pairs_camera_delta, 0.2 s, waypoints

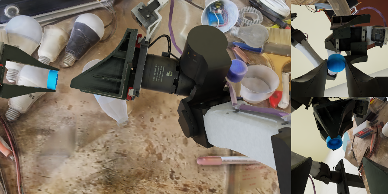R -97 -23 591, -98 -18 1, 0 5 100, 86. L -155 -28 588, 86 14 48, 16 -99 0, 30. Camera 703, 10 -50 -86

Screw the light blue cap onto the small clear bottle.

R: position x=+14 y=-6 z=+21 rotation rx=+3.8 ry=+13.3 rz=+6.5 grip=+1 | L: position x=-1 y=+0 z=-8 rotation rx=-0.5 ry=-12.2 rz=-1.2 grip=-30
